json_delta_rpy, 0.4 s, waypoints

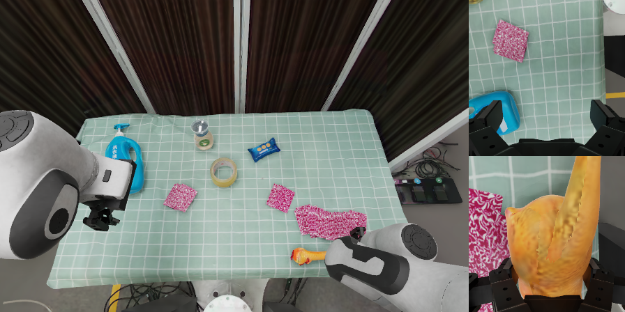R 284 -389 32, 0 0 -100, -100 -4 0, 57. L 331 254 317, 1 1 -100, -100 1 -1, 85. Camera 198 -37 890, 42 5 -90, 8 -100 -2

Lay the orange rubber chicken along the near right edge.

{"right": {"position": {"x": 2.0, "y": 0.2, "z": -4.0}, "rotation": {"roll": 0.2, "pitch": -0.1, "yaw": 0.1}, "grip": 0.22}}
